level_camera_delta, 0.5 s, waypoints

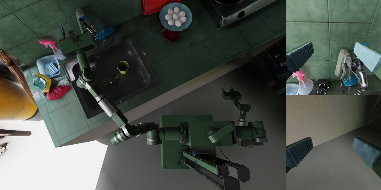R 848 1707 425, -1 66 75, 100 0 1, 86. L -357 775 521, -37 0 93, 93 0 37, 86. Base. Head 31 6. Camera 1131, 0 98 21, 100 0 0

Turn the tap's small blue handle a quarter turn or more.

R500500500500500500500 L498500511500500500500 B500500500
